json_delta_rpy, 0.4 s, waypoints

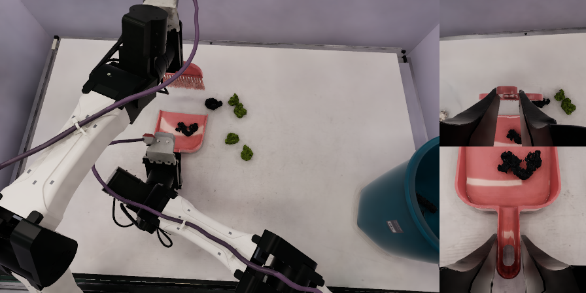R 354 133 43, 84 -10 -53, -9 -100 4, 26. L 564 123 238, 88 -9 -46, -8 -100 4, 21. Camera 147 2 763, 34 1 -94, 4 -100 1

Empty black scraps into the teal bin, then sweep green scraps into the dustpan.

{"right": {"position": {"x": 9.7, "y": -37.5, "z": 24.9}, "rotation": {"roll": 2.1, "pitch": -0.7, "yaw": -4.2}, "grip": 0.00}, "left": {"position": {"x": 23.6, "y": -37.3, "z": -13.5}, "rotation": {"roll": 1.9, "pitch": 0.3, "yaw": -2.7}, "grip": 0.00}}
